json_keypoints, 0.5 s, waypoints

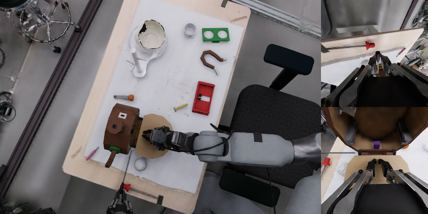R 454 -214 76, 64 30 -70, 42 -91 -1, 20. L 390 21 64, 41 -34 -85, 88 40 26, 12. Camera 399 -233 1037, 8 -11 -99, -78 -62 1
{"right": {"points": [376.8, -250.3, 160.6, 445.6, -195.6, 76.4, 462.4, -231.9, 76.2]}, "left": {"points": [340.7, 61.1, 166.0, 403.9, 27.1, 68.5, 375.5, 14.2, 59.9]}}

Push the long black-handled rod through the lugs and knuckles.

{"right": {"points": [379.6, -247.6, 160.4, 453.0, -202.2, 76.4, 461.3, -220.4, 76.2]}, "left": {"points": [339.6, 59.2, 165.3, 398.1, 21.9, 66.9, 380.6, 13.8, 61.6]}}
